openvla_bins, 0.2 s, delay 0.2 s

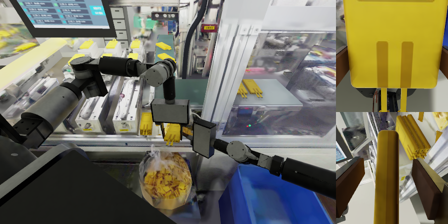R 66 80 752, -68 -24 69, 4 93 36, 41. L 19 102 676, 7 85 51, 98 5 -21, 68. Base. Head 32 42. Camera 729, 1 -74 -67

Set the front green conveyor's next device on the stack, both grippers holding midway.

127 128 129 128 128 128 33 128 128 128 128 128 128 191 128 128 128 128 128
